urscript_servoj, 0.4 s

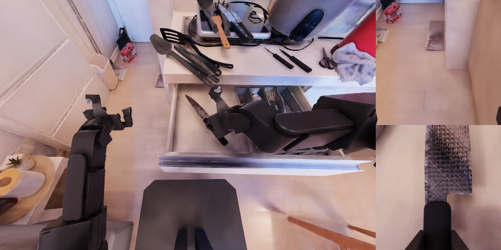R joints -57 36 92 -135 -64 -67 54, 431 -64 -87, 37 35 -86, 52 -84 -12, 22. L joints -9 -12 11 116 15 -4 -40, 513 300 -104, 93 2 -37, 1 -100 -1, 99. Torso joints 140. Base. Camera 217 25 282, 50 -2 -86, -1 -100 1
servoj([-0.9919, 0.6228, 1.5983, -2.3596, -1.1169, -1.1672, 0.9471]) # right
rq_move(199) # right
servoj([-0.1606, -0.2143, 0.1962, 2.0284, 0.2663, -0.0681, -0.7065]) # left
rq_move(2) # left
set_torso([0.140])
set_base([0.000, 0.000, 0.0000])

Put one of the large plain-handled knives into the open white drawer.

servoj([-0.9508, 0.5783, 1.6164, -2.3175, -1.0916, -1.2060, 0.9125]) # right
rq_move(255) # right
set_base([0.000, 0.000, 0.0002])
